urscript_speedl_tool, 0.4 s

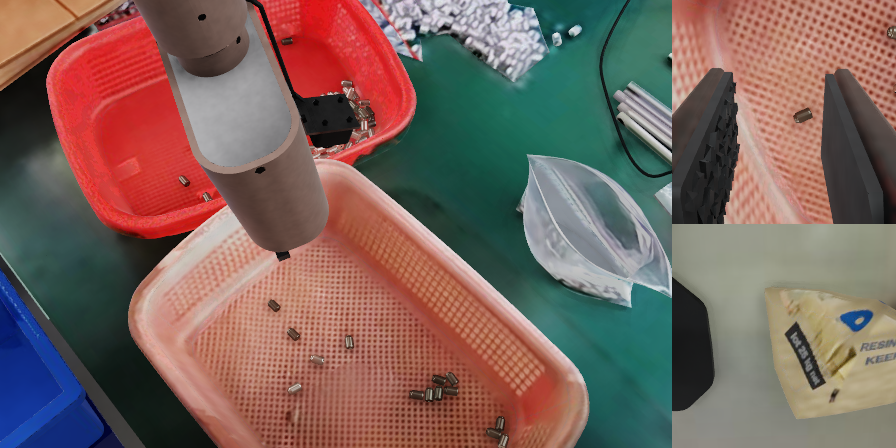R 263 477 -114, -1 100 -2, 62 -1 -78, 82. L -33 473 283, 16 99 6, 34 0 -94, 22. Camera 599, 0 87 50, 100 1 0

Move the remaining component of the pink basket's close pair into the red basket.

speedl(in_tool([0.000, 0.000, 0.000, 0.00, 0.00, 0.00]), a=5) # right
rq_move(1) # right
speedl(in_tool([0.038, 0.132, 0.160, -0.05, -0.02, 0.15]), a=5) # left
rq_move(186) # left
